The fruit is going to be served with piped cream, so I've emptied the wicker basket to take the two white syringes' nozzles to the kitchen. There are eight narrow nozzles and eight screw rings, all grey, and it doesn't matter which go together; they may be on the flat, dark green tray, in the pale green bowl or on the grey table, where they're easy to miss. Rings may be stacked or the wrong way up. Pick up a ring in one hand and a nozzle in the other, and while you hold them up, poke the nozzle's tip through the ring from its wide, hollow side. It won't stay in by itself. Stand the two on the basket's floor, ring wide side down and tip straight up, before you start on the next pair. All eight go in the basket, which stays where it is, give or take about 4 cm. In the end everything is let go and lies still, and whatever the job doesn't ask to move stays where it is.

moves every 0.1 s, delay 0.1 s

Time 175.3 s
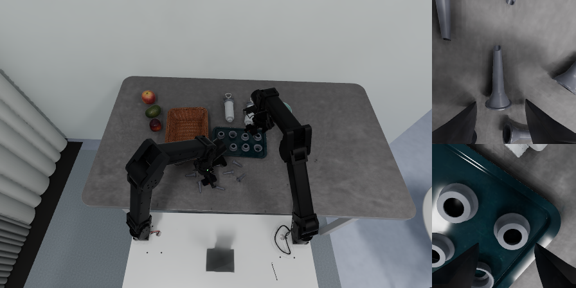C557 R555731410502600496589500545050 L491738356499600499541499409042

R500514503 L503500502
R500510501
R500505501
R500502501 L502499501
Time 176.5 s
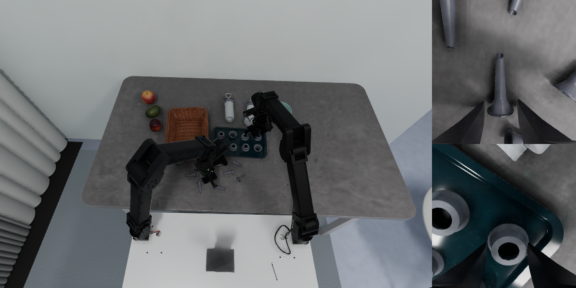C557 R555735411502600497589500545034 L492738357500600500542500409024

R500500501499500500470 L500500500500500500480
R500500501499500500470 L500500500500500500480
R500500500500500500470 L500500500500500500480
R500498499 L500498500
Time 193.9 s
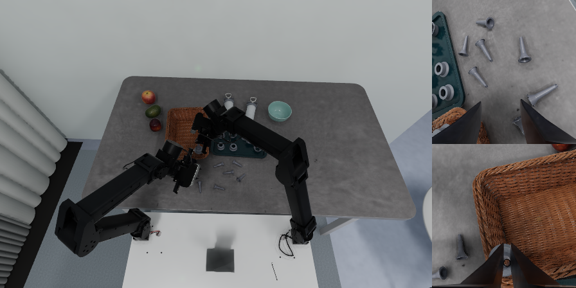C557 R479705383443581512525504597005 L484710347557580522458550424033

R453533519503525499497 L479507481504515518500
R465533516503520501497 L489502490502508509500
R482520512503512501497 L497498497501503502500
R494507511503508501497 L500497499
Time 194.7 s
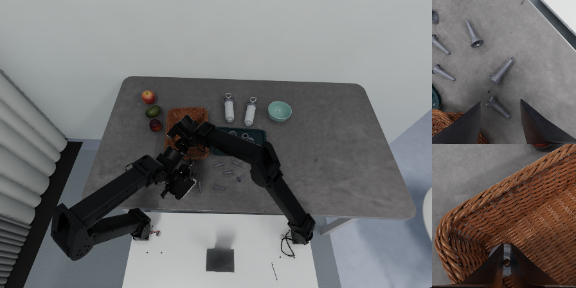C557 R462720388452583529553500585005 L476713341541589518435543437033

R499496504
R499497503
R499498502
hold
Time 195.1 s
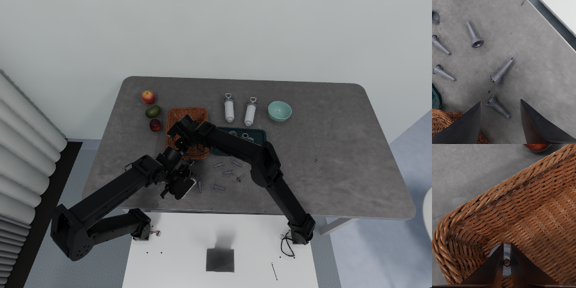C557 R461719389452582531553499585005 L476713341541589518435543437033

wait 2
R500500500500497500497
R500500500499493501497
R499500499500478506497
R498500498502465510497
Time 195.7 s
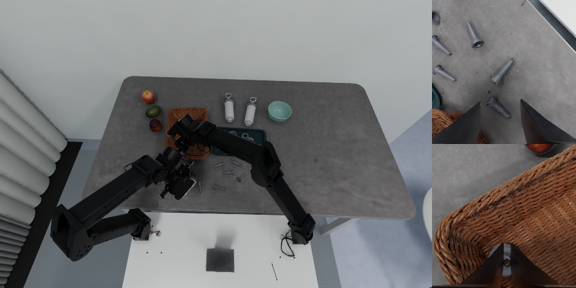C557 R461719389448581528548500588005 L476713341542589518436543437033

R499500498505459515497
R498499498508458518497
R497502496507469514497
R496502493505480510497
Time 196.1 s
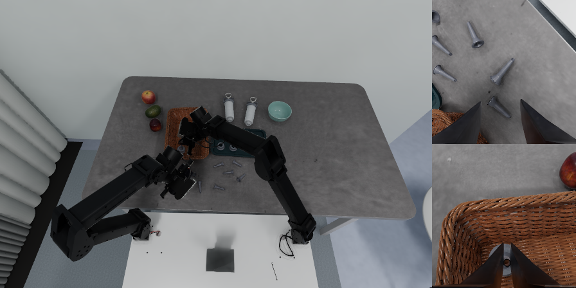C557 R462718391428569505506499600005 L476713341542589518436543437033

R496499493502489506497
R498501496500495503497
R500503498
R500504498
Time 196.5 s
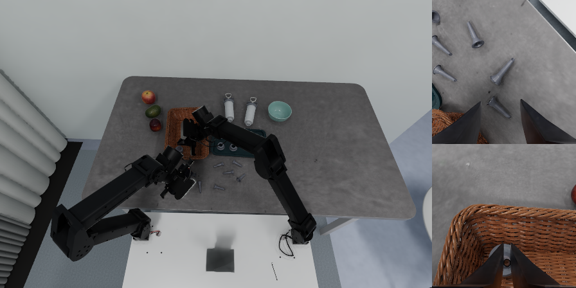C557 R461717389423564499494495600005 L476713341542589518436543437033

R500504497
R500504497
R500503498
R501503498
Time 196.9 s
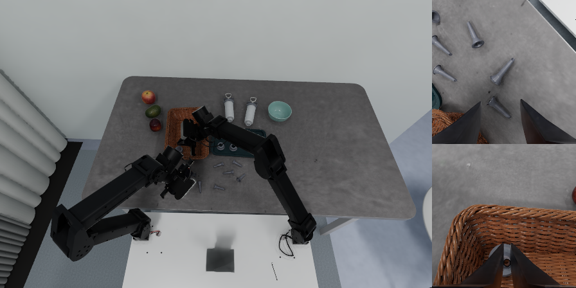C557 R460718389423564498493496600005 L476713341542589518436543437033

R501501499
hold
hold
hold
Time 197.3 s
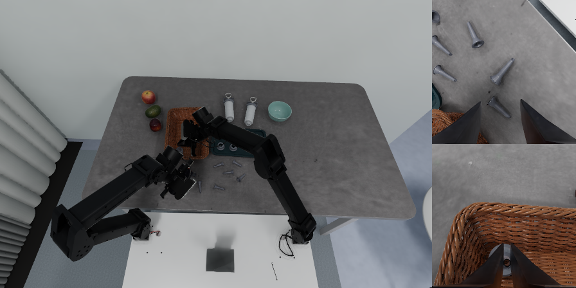C557 R461719389423564497493496600005 L476713341542589518436543437033

R501502500
R501505501
R502506501
R502507501
R502508501
R501507501
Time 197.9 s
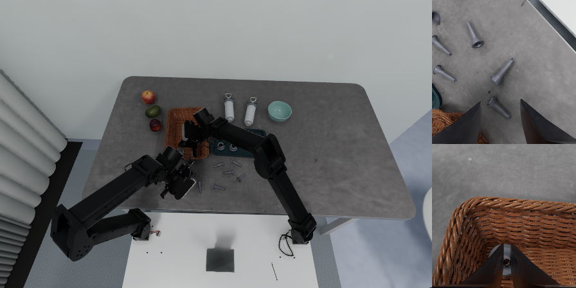C557 R461721389423564497493496600005 L476713341542589518436543437033

R501508500
R500509500
R500508500
R500508500
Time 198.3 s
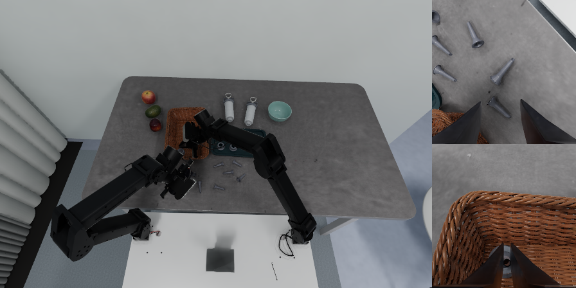C557 R462723389423564497493496600005 L476713341542589518436543437033

R500509500
R500509500
R500509500
R500509500
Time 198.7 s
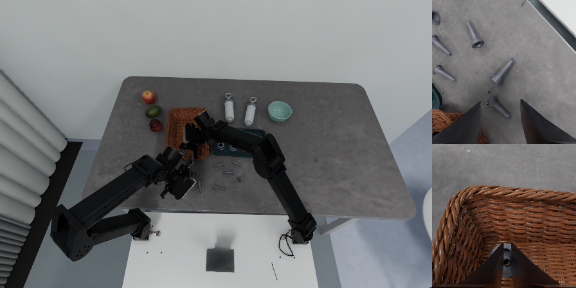C557 R462725389423563497493496600005 L476713341542589518436543437033

R500510500
R501513500
R500500500500500500497
R500500500
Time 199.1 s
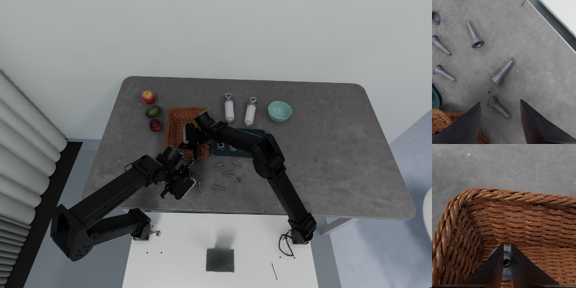C557 R461725389421561497492495600005 L476713341542589518436543437033

hold
hold
hold
R500504500
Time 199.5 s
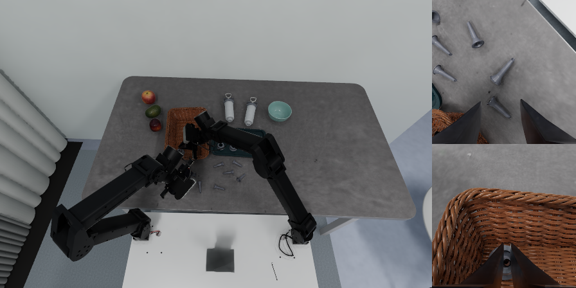C557 R461725389421562496492496600005 L476713341542589518436543437033

R500507500
R500508500
R500511500
R501513500
R502514499
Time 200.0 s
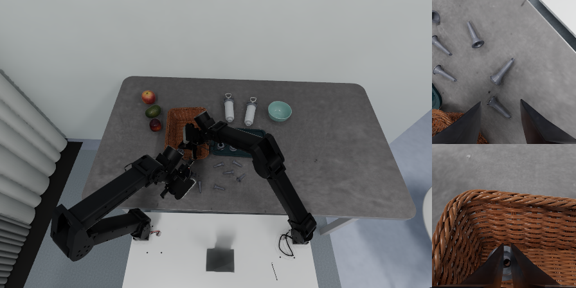C557 R460725389420560497492494599005 L476713341542589518436543437033

R503514499
R500500500500500500497
hold
hold
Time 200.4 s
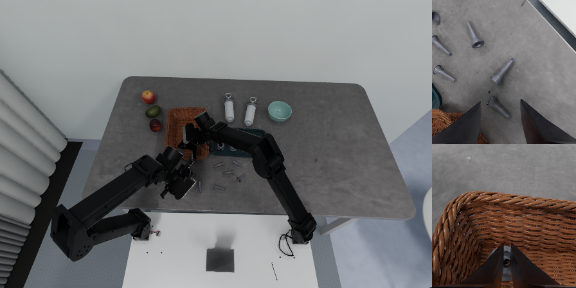C557 R460725389420559497491494599005 L476713341542589518436543437033

hold
R500502500500500500519 L502502502501502502509
R500502500500500500519 L503504503501504505509
R500501500500500500514 L508512510503513515505
R500499500 L512518515505522523500
R503487500 L514524519507529530500
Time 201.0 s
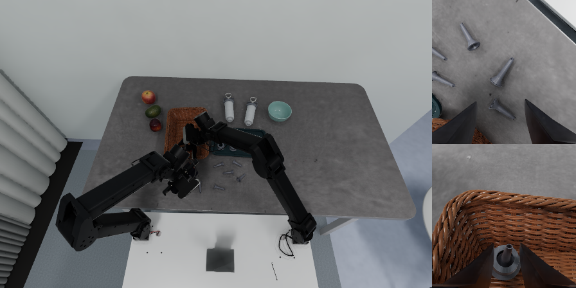C557 R460726389420560496491494599022 L479716343533593515424536445041

R505476500500501499500 L514525520507533533500
R522466504501504493500 L509521517506529528500
R537462508502507487500 L505515512504523521500
R557479510502510477500 L500507506502513512500
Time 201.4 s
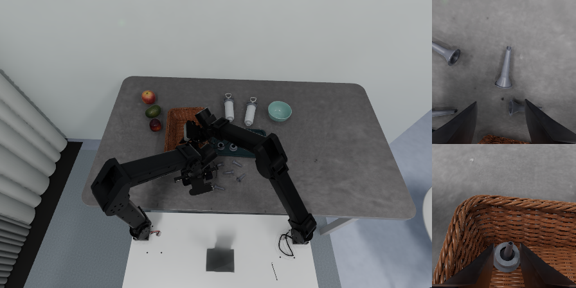C557 R464718389423564497493495600022 L486724349505599515402508480041

R570497512501511471500 L498503502501506506500
R577512510499510466500 L496501500500502503500
R578515509499508466500 L497502499
R578514508498505465500 L497502499
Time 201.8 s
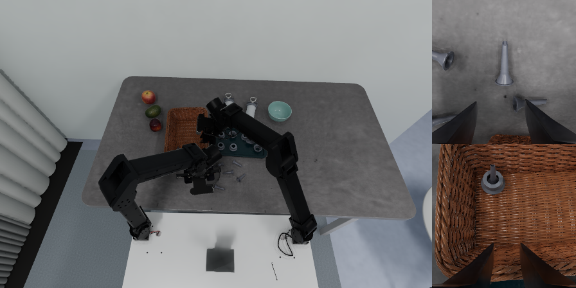C557 R490717394451587506505496600022 L486725350500599517401502488041

R576514507497503465500 L497502499
R570514505495501468500 L497501499
R564514503494499471500
R541508501495498482500
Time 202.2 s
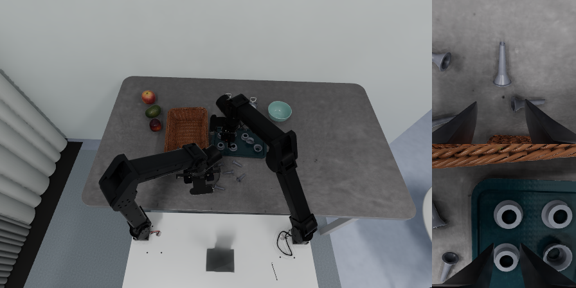C557 R516722397490599503507498600022 L486725350499599516401501488041

R522503499497499490500
R508499498499499496500
R503498499
R502498499
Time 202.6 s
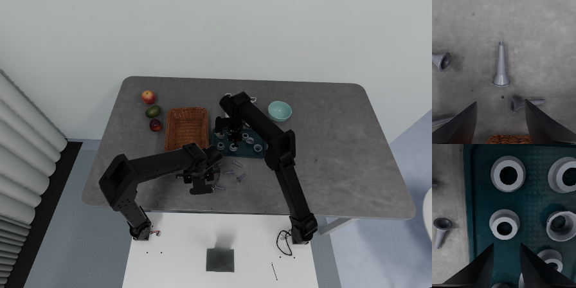C557 R524723397502600500506500600022 L485725350499599517401500488041

R501499499
R502499498
R502499499
hold
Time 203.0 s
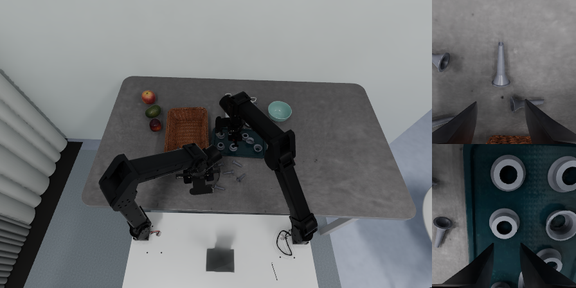C557 R524723397502600500506500600022 L485725350498599516401500488041

hold
hold
hold
R499508500500500501526 L500510502
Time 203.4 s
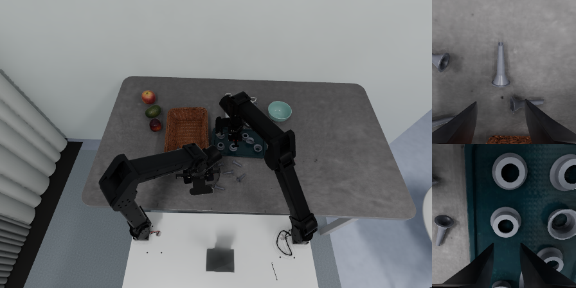C557 R524723397503600499506501600022 L485725350498599516401500488041

R499518499500500501526 L500520504
R498528500500500501515 L501530506499501500500
R496531502 L502533508
R496521502 L503523506
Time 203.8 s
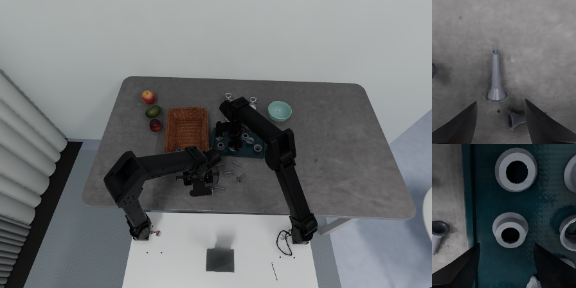C557 R525731396504600498506502600048 L484734351496599515401498489041

R497512502 L504511503
R497505501 L504503502
R498503500 L502502500
R498502499 L502501500
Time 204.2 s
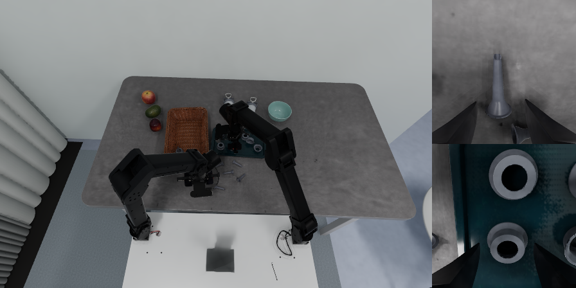C557 R524735397503600499506501600048 L485738352497599516401499489041

R499502499 L502500500
R499502499 L502500500
R499502499 L502500500
hold
hold
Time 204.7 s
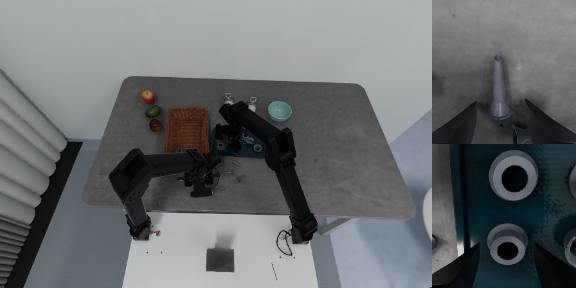C557 R524735397503600499506501600048 L485738352498599515401499489041

hold
hold
R500501500500500500460 L501500501500500500460
R500501500500500500460 L501500501500500500460
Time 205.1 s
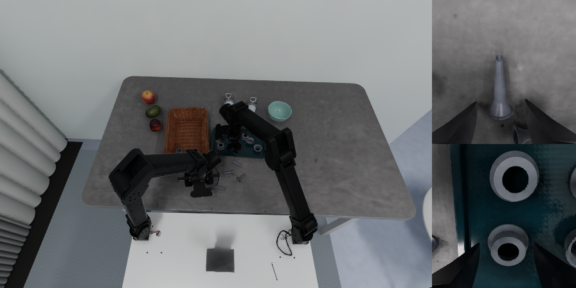C557 R524735397502600499506501600041 L485739352498599515401500489034

R500501500500500500466 L501500501500500500473
R500501500500500500470 L501500500500500500480
R500501500500500500470 L501499500500500500480
R500501500500500500470 L501500500500500500480
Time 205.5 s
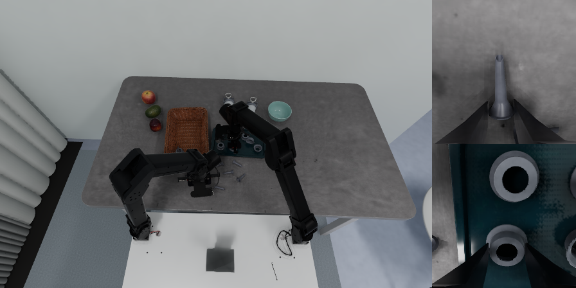C557 R524735397502600499506501600032 L485739352498599515401500489020

R500498500 L501498500
R500496499 L500496499
R500480490503499505490 L505485500500493494490
R499464482505498509490 L509476502500486488490
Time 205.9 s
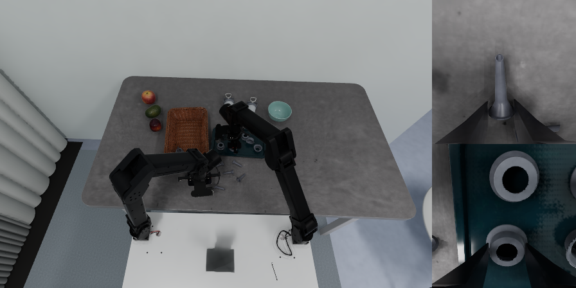C557 R525735396502600499506501600032 L486737352499599515401501489020

R497449469509496516490 L517475507499475477490
R495445460513494522490 L522480509497467470490
R495445453514492525490 L527482512494465465490
R493445454515491526490 L530482513492465464490
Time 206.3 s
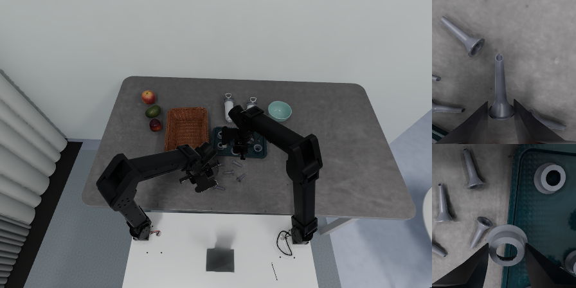C557 R525718381482598508501492600032 L492729355522596516413527459020

R494449457514491524490 L531481514490467463490
R495452460513491522490 L531480514488469462490
R496467475509494515490 L531479515486473462490
R496479487506497509490 L531477515485476463490
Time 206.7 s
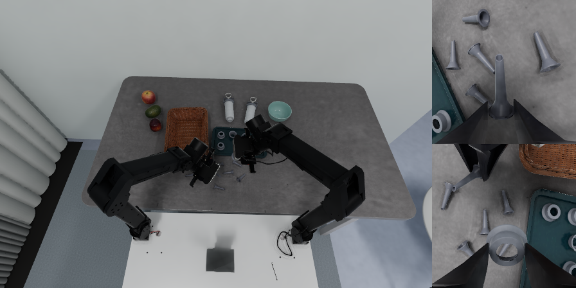C557 R524701364455587520495475597032 L501723359555581519454549426020

R498490497503499504490 L531476515484480463490
R499493499502500502490 L531476515482483464490
R499494501 L526478513484488469490
R499494502 L522479511487492474490
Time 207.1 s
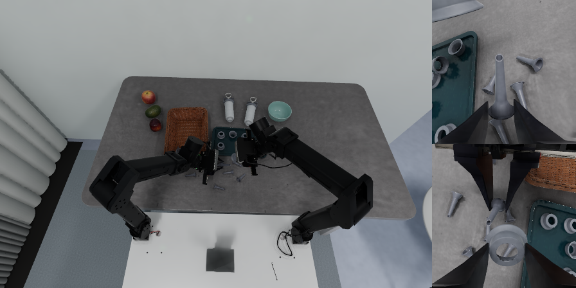C557 R523699362451585521494473596032 L512717364579557521494541409020

R499494502 L514485507492496483490
R499494502 L507490504496498491490
R499495501 L503494502499499496490
R499496501 L501497502
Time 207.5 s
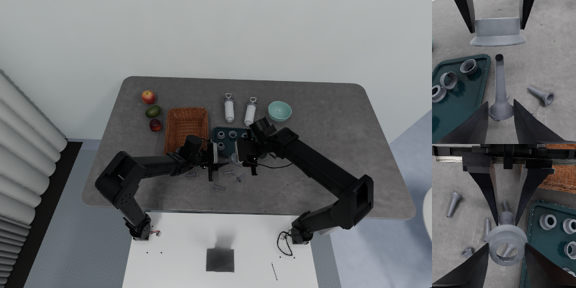C557 R523698362450584521494472596032 L516713366587545520505531405020

R500497501 L501497502
R500498501 L501497502
R500499501 L501497502
L501498501
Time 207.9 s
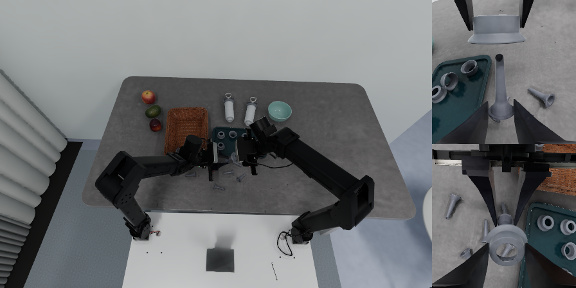C557 R523697362450584522494471596032 L516713366588544520506531405020

hold
hold
hold
hold
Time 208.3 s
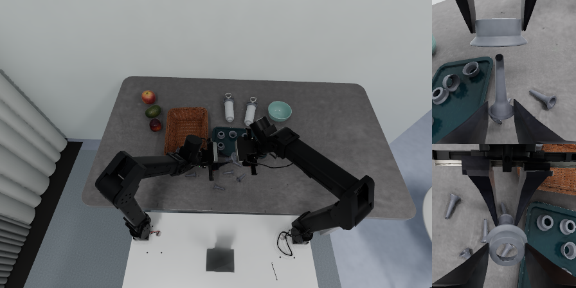C557 R523697362450584522495471596032 L516712366588543520506532405020

L501498499
L502496499
L504491498
L505488498
L509483498
L511482497
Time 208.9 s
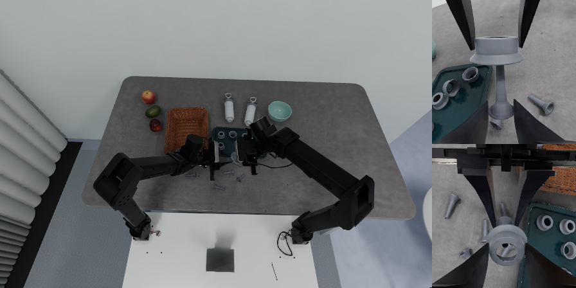C557 R523697362450584522494471596032 L518709365588543520506532405020

L510483497
L508485497
L504492499
L501496500
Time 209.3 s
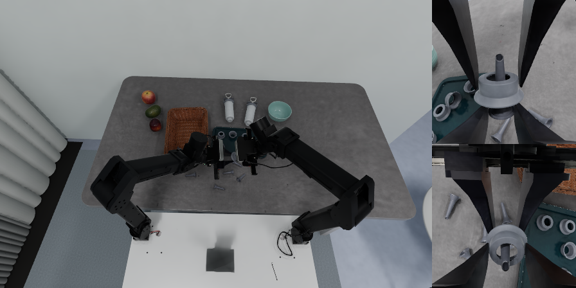C557 R523697362450584522494471596032 L522703363588543519506532405020

hold
L500498501
L500498501
L500498502
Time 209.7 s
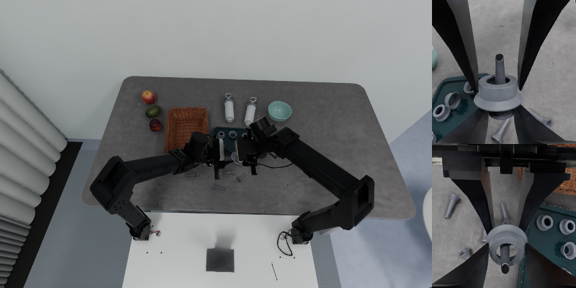C557 R523697362450584522494471596032 L522703363588543520506531405020

L501498501
hold
hold
hold
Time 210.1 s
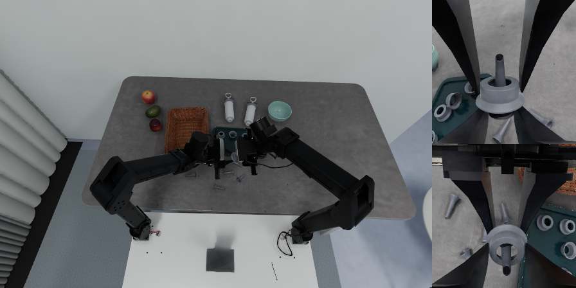C557 R523697362450584522494471596032 L522703363588543520506532405020

hold
R501500500500500500514
R501500500500500500510
R501499499499498506508
R501498499497496512500
R499496498496493520500
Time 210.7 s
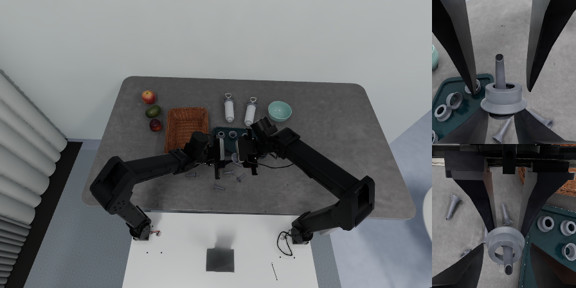C557 R523697362447582521495472596041 L522703364588543520506532405020

R498494497496491525500
R497492496498490528500
R497490495499490529500
R497490496501490526500
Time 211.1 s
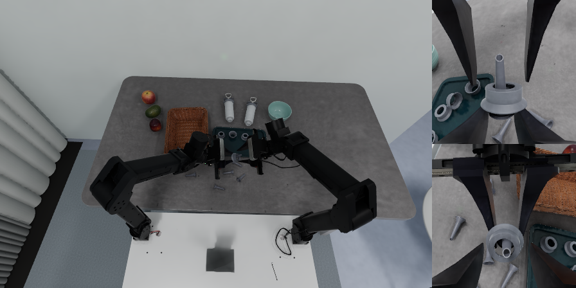C557 R524697362424564513496476597041 L522703364588543520506532405020

R498490496503491523500
R498493497503494514500
R498496498502496507500
R499498498501498503500
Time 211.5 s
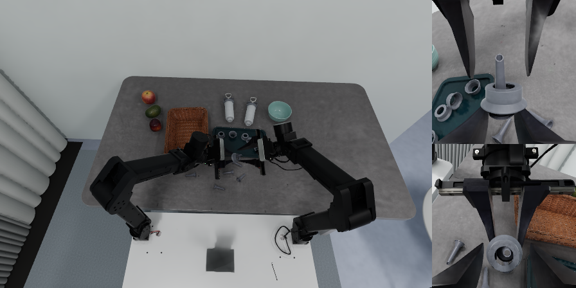C557 R524694361411544507494473596041 L522703364588543520506532405020

hold
R500500498
hold
hold
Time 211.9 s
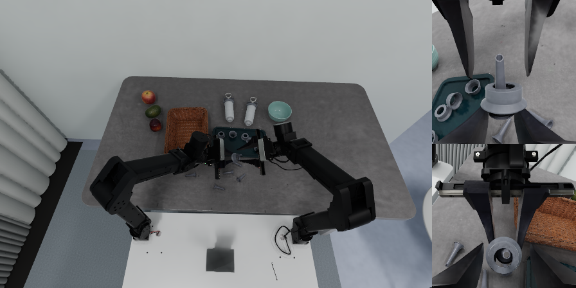C557 R524694361410543507494472596041 L522703364588543520506532405020

hold
hold
hold
R500500500500500500460
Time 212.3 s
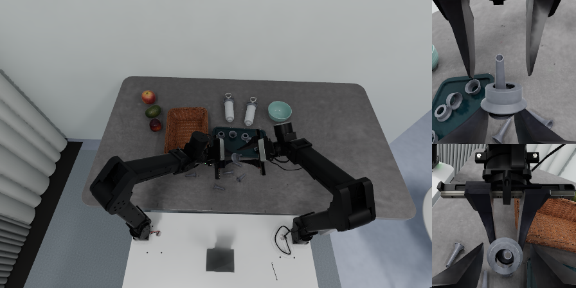C557 R524694361410542506494472596041 L522703364588543520506532405020

R500500500500500500460
R500500500500500500474
R500500500500500500494
hold
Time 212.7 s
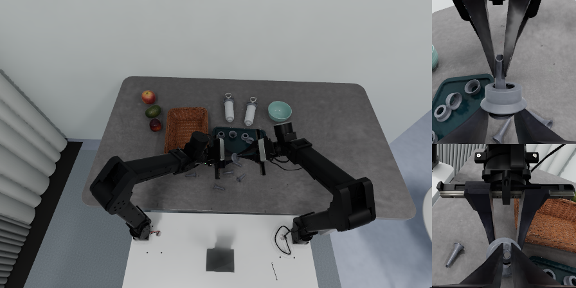C557 R524694361410542506494472596006 L522703363588543520506531405020

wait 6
L499500501500500500514
L499500501500500500514
L500500500500500500512
hold
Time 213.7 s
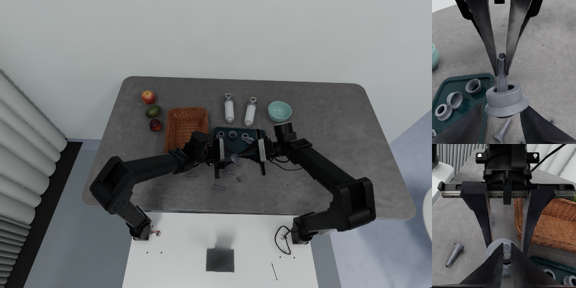C557 R524694361410542506494472596006 L522703364588544520506531405032

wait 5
L499500500
hold
R501492501498501498496 L491498498499499500500
R501485502496502497496 L483497496497499500500
R485488517490509490496 L471499491485492501500
